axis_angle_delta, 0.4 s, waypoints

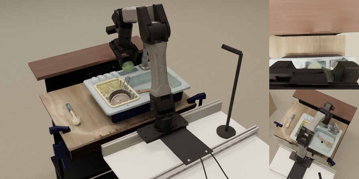R 360 -38 120, 24 -2 -97, -4 -100 2, 49. Camera -832 593 911, 72 -40 -57, -49 -87 0

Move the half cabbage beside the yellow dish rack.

position: 0.3 -0.3 -1.1; rotation: 0.54 -0.59 -0.61 0.8; gripper: 3.7
